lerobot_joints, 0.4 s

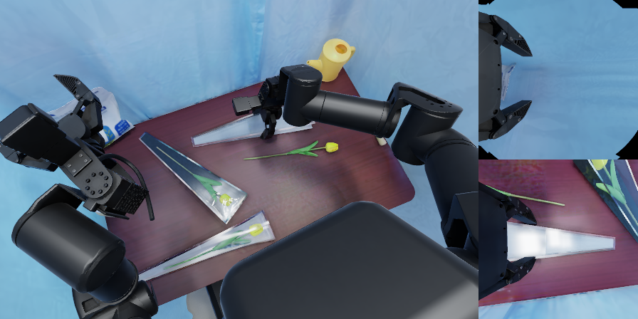R joints -50 -37 70 -89 5 49 62, 478 -158 13, 2 17 -99, 100 -8 1, 86. L joints -17 17 -1 -151 56 68 77, 487 293 470, 89 45 -5, 45 -89 0, 108. Camera 155 40 836, 26 -10 -96, -36 -93 0
{"right_j1.pos": -50.2, "right_j2.pos": -37.2, "right_j3.pos": 70.3, "right_j4.pos": -88.9, "right_j5.pos": 5.2, "right_j6.pos": 48.9, "right_j7.pos": 61.8, "right_grip.pos": 79, "left_j1.pos": -17.0, "left_j2.pos": 16.8, "left_j3.pos": -1.4, "left_j4.pos": -151.4, "left_j5.pos": 56.2, "left_j6.pos": 68.3, "left_j7.pos": 76.8, "left_grip.pos": 100}

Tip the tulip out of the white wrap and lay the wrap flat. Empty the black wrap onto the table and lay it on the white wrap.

{"right_j1.pos": -50.2, "right_j2.pos": -37.2, "right_j3.pos": 70.4, "right_j4.pos": -88.9, "right_j5.pos": 5.2, "right_j6.pos": 48.8, "right_j7.pos": 61.8, "right_grip.pos": 100, "left_j1.pos": -17.0, "left_j2.pos": 16.8, "left_j3.pos": -1.4, "left_j4.pos": -151.4, "left_j5.pos": 56.2, "left_j6.pos": 68.3, "left_j7.pos": 76.8, "left_grip.pos": 100}
